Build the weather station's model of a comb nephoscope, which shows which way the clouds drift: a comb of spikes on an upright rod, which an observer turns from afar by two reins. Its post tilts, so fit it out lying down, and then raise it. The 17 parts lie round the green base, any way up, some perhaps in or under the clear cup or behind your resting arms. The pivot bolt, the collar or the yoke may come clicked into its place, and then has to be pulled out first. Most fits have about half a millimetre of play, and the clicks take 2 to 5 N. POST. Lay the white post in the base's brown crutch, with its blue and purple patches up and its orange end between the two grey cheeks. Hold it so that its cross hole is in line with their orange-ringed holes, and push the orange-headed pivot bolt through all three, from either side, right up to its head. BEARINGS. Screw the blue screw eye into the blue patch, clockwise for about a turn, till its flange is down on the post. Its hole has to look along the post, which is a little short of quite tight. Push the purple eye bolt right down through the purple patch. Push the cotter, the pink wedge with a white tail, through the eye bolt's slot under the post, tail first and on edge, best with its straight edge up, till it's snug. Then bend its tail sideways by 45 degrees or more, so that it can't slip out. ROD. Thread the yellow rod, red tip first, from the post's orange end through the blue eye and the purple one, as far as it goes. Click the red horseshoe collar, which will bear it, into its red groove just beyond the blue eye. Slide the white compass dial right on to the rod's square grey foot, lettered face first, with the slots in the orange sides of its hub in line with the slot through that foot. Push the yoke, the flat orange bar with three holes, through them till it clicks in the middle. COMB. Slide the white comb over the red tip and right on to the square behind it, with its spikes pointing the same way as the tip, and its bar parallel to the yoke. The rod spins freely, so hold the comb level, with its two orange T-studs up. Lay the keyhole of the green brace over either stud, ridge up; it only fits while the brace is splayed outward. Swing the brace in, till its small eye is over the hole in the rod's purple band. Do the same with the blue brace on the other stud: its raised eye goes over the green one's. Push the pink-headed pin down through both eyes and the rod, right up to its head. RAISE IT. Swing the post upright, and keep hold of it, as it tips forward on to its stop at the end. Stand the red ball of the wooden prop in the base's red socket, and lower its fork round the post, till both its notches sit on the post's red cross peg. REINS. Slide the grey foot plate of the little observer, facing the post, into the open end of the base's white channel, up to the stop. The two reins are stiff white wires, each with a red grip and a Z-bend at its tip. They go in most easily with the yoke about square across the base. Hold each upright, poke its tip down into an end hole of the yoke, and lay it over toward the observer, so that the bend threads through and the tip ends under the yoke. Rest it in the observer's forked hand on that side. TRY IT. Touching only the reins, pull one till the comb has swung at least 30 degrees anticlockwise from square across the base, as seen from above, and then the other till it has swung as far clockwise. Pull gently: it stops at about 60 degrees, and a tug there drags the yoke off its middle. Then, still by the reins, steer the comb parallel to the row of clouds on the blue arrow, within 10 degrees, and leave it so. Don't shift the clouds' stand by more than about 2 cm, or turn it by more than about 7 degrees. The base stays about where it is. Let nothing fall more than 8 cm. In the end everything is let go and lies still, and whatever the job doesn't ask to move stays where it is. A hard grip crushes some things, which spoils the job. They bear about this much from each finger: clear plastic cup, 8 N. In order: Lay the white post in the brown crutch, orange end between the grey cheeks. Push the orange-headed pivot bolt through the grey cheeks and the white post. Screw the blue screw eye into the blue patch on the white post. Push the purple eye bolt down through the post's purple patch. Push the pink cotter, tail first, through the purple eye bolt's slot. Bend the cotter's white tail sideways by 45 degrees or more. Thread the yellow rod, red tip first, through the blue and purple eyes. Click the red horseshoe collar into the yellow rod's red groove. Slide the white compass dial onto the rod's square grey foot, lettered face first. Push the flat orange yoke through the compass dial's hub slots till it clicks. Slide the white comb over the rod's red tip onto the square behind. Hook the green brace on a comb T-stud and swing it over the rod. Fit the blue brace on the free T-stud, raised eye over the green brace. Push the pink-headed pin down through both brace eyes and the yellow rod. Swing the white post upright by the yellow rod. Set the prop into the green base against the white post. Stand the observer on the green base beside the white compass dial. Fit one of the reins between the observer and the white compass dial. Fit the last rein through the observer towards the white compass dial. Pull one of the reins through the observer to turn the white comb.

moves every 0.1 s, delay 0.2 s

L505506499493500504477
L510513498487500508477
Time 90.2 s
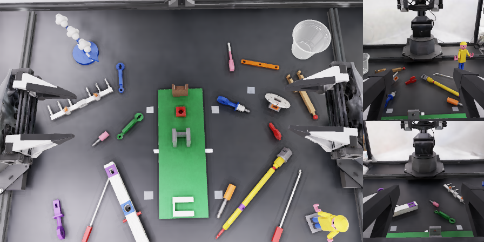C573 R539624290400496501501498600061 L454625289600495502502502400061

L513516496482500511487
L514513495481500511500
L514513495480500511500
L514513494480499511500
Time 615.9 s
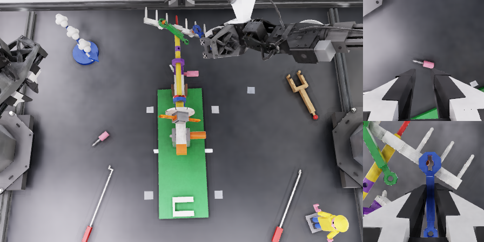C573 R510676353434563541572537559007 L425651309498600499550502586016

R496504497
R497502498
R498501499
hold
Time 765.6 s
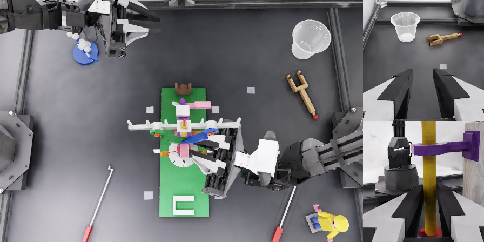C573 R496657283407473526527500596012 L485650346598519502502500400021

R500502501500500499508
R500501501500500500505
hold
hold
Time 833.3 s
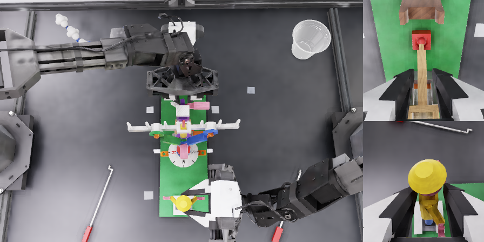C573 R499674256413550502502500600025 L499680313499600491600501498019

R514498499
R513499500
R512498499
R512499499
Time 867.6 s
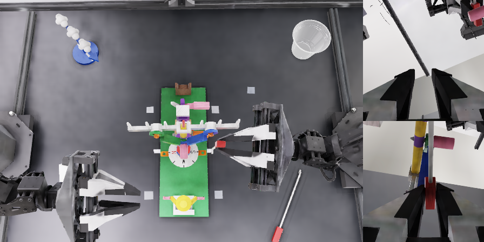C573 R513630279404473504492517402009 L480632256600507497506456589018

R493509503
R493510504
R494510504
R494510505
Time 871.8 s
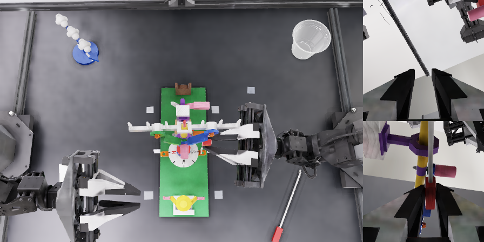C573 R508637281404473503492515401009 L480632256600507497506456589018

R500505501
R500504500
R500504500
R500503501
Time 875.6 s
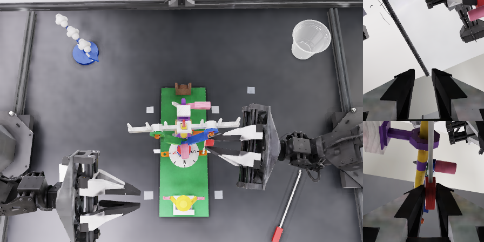C573 R509636281404474505490516402009 L480632256600507497506456589018

R500499505
R500500502
hold
R501500502
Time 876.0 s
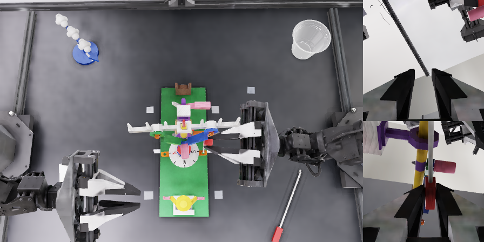C573 R509635281403475502494516401009 L480632256600507497506456589018

R501500502
hold
R501501502
R500502502
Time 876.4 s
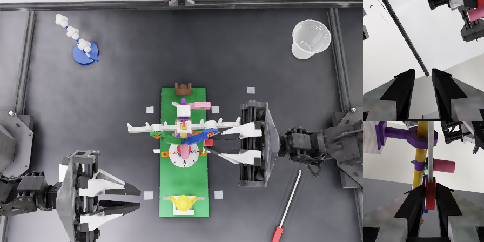C573 R509635281403475501495516401009 L480632256600507497506456589018

R500502502
hold
hold
hold
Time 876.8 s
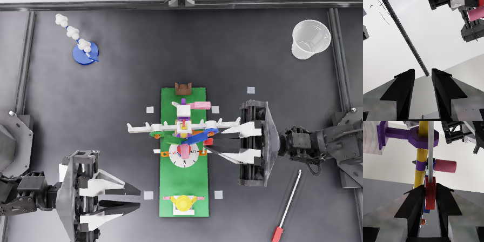C573 R509635281403475501495515401009 L480632256600507497506456589018

hold
hold
R500502500
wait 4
R500502500
R500503500
R500503500
R500504501
R500504501
R500505501
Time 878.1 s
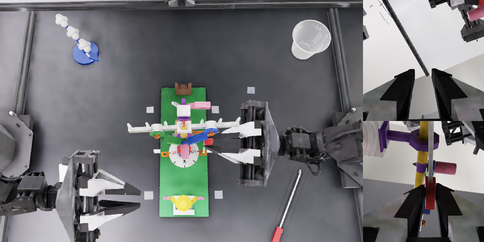C573 R509636282403475502495515401009 L480632256600507497506456589018

R500505501
R500505501
R500504500
R500503500
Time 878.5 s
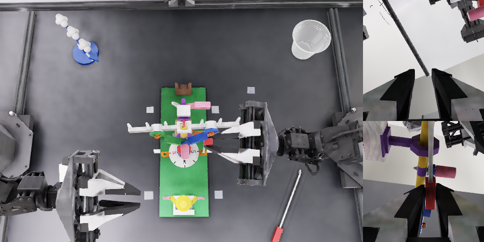C573 R509637282403475502495515401009 L480632256600507497506456589018

R500502500
hold
hold
hold
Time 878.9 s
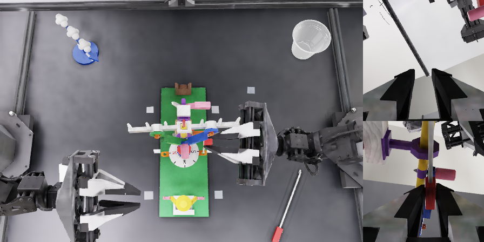C573 R509638282403475502495515401009 L480632256600507497506456589018

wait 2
R499502492506501500491
R499502484511503500491
R498504476515502499491
R497504472515500499491
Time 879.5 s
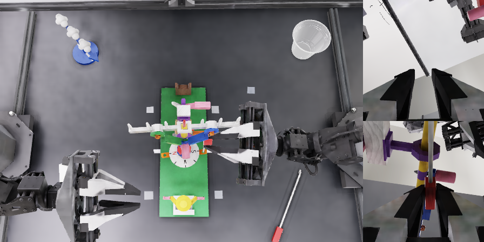C573 R509639282403475502493519402009 L480632256600507497506456589018

R497506474516500499491
R497507474516500499491
R497508474517500499491
R497509474517499498491
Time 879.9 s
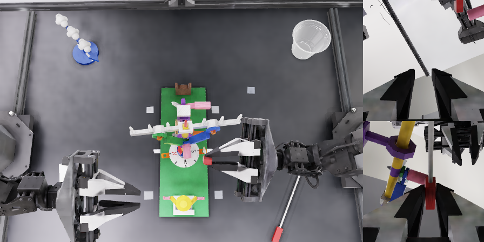C573 R508641273403476499492538408009 L480632256600507497506456589018

R497510476516499498491
R497511477516500498491
R497512477516500499491
R498514477516500499491
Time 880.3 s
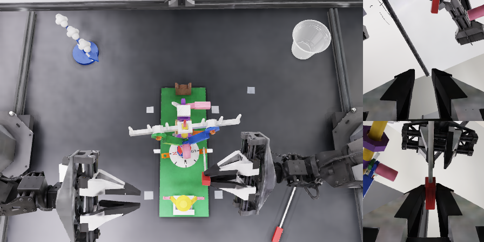C573 R508644266402479494493556418009 L480632256600507497506456589018

R498513478516500499491
R498514479516499499491
R498516479517499499491
R498517480517499499491
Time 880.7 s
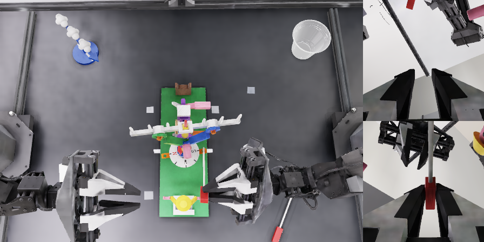C573 R507649259402482490493572431009 L480632256600507497506456589018

R498518479517499499491
R498520480518500498491
R498520482517500498491
R499518485515500499491
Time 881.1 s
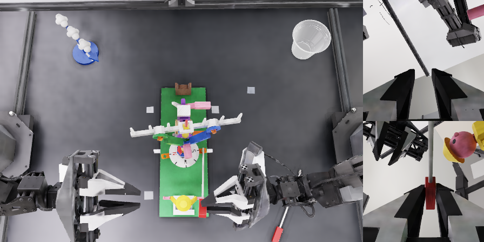C573 R507656253402486487495585448009 L480632256600507497506456589018

R499514488513499500491
R499507490508499500491
R499505492507500500491
R500505492507499500491
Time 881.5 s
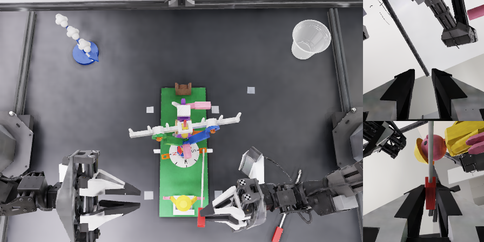C573 R506663249402491485497593463009 L480632256600507497506456589018

R500506491507499500491
R499505491507499501491
R500505491507499501491
R500505492507499501491
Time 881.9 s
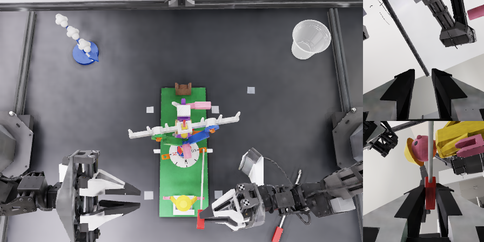C573 R506666248402493484498595470009 L480632256600507497506456589018

R500503492505499501491
R500500492503499500491
R500498493
R500497494
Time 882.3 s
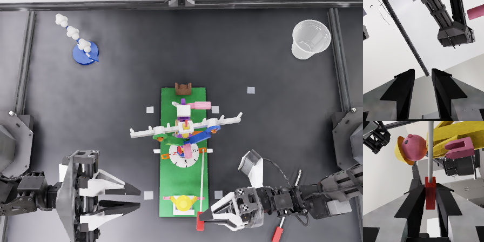C573 R506668247402494484498597476009 L480632256600507497506456589018

R500496495
R500496495
R500497495
R500496497
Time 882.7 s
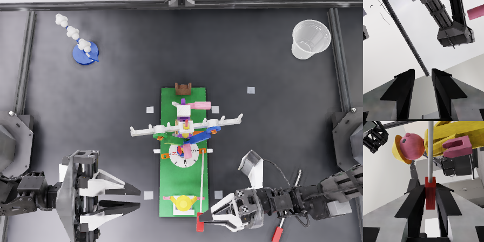C573 R506669247402494483498597477009 L480632256600507497506456589018

R500497498
R500496500
R500497500
R500498499
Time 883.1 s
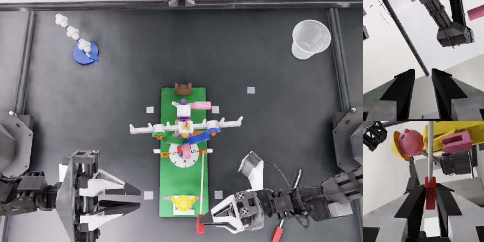C573 R506669246402494483498597477009 L480632256600507497506456589018

hold
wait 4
R500507499505500500491
R500514498509500499491
R500517498509500499491
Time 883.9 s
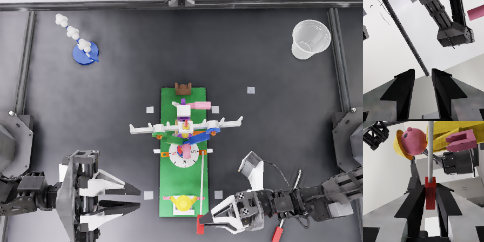C573 R506668246402494483498598478009 L480632256600507497506456589018

R500518499509500498491
R500517499508500498491
R500516498508500498491
R500515499506500498491
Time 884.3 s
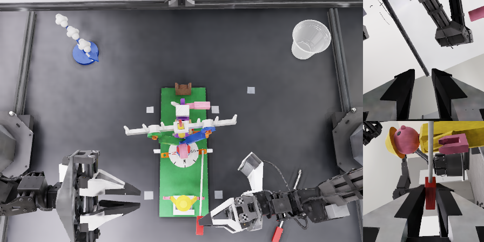C573 R506671245402495483497599488009 L480632256600507497506456589018

R501514499506500498491
R501514499506500499491
R501514500507500499491
R501512500505500498491
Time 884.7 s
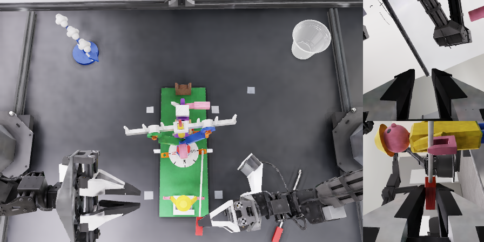C573 R506674245402497482498600495009 L480632256600507497506456589018

R501509500
R501508500
R501507500
R500506500
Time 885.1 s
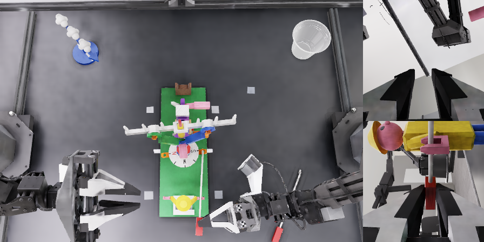C573 R506676244402498482498600499009 L480632256600507497506456589018

R501507501
R501506501
R501504501
hold
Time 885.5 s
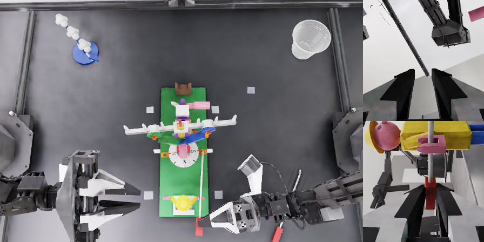C573 R506677244402499482499600500009 L480632256600507497506456589018

hold
hold
R500501500499500500514
hold
R500500500500500500496
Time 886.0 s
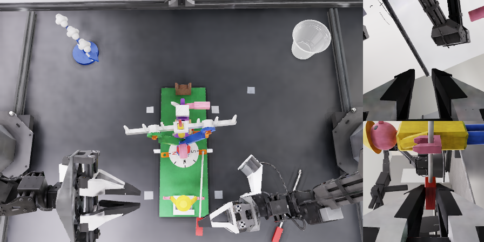C573 R506677244402499482499600501010 L480632256600507497506456589018

R500499500499500500489
R500499500499500500495
hold
hold
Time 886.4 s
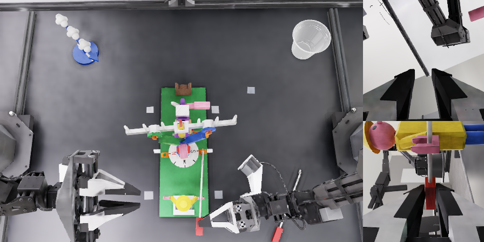C573 R506678244402499482499600500010 L480632256600507497506456589018

hold
R500499500500500500508
R500499500500500500508
R500499500500500500505
hold
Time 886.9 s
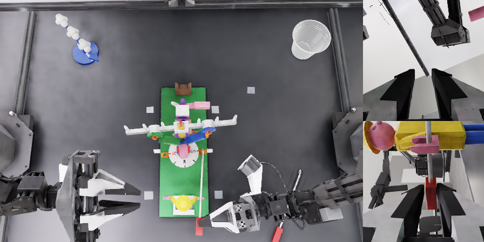C573 R506678244402500482500600500015 L480632256600507497506456589018

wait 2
R508500501
R514500503
R513499502
R512498502
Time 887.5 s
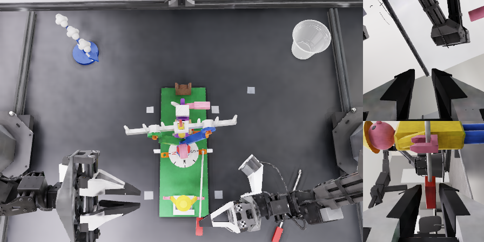C573 R507678245402500482500600500017 L480632256600507497506456589018

R512498503
R511498502
R510498502
R510499502
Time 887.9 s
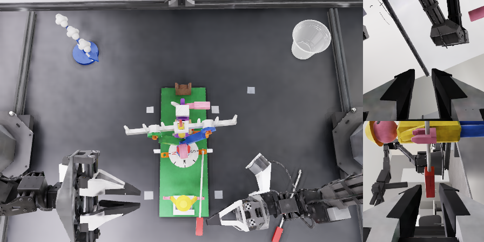C573 R511678245402500482500600500017 L480632256600507497506456589018

R510499502
R510499502
R507499501
R504499501
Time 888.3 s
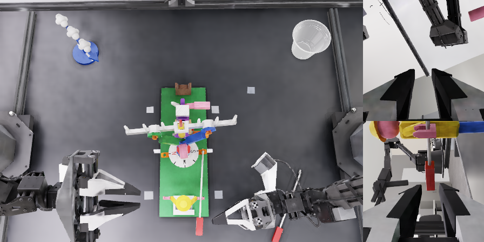C573 R514678246402500482500600500017 L480632256600507497506456589018

R502499501
R502499501
hold
hold
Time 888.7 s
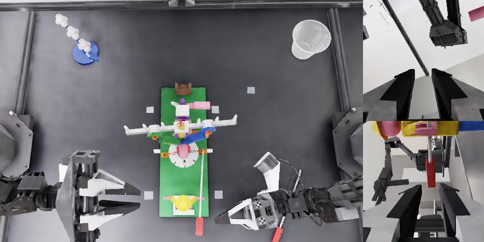C573 R515678246402499482499600500017 L480632256600507497506456589018

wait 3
R499500502498501493500 L500488500
R499499504495501486500 L500476500
R500499505494501482500 L499463500
R499500507494502482500 L499458500
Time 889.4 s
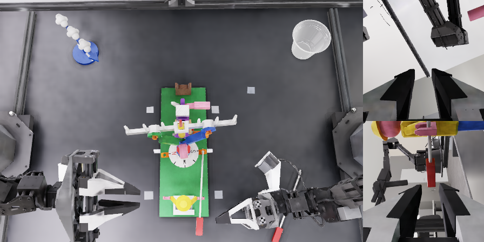C573 R516677246402503482504600498017 L480630256600508497506455589018

R498501508496502485500 L500462499
R500502509495502484500 L500477498
R501503509494502481500 L500489498
R505505509494503479500 L501494498
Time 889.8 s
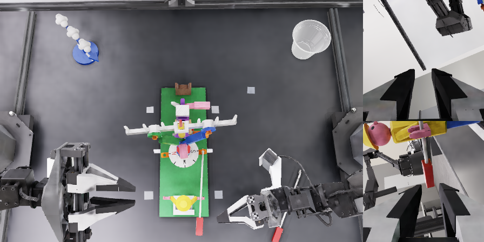C573 R516676247404522482524597492017 L480619257600507497506455589018

R508507509494503478500 L500495498
R511508507494502479500 L501496498
R512509507494502479500 L501496498
R514510506493502479500 L500496498
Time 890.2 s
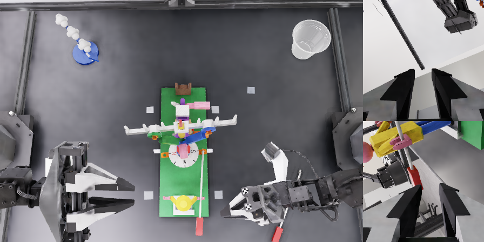C573 R519678249412544482547587483017 L480618257600508497506456589018

R515510504493502479500
R517509502493501479500
R519509501492500479500
R522508500493500479500
